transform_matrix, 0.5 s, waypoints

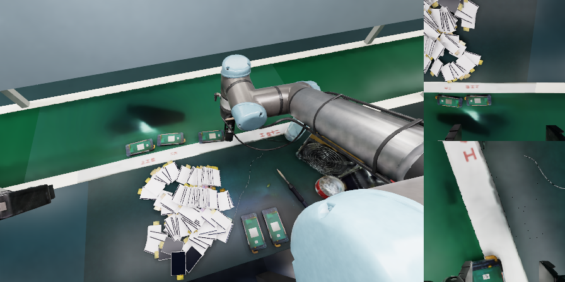R 610 -148 87, -1 0 -100, -94 33 1, 72. L 378 297 416, 46 -1 -89, 1 100 -1, 87. Camera 224 23 735, 48 -13 -87, -26 -97 0
right matrix: -0.334 -0.943 -0.008 0.610 -0.943 0.334 -0.004 -0.148 0.006 0.006 -1.000 0.087; gripper: 0.072
left matrix: -0.885 0.008 0.465 0.378 0.001 1.000 -0.015 0.297 -0.465 -0.013 -0.885 0.416; gripper: 0.087

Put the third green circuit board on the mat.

right matrix: -0.129 -0.992 0.000 0.659 -0.992 0.129 -0.003 -0.089 0.003 0.000 -1.000 0.036
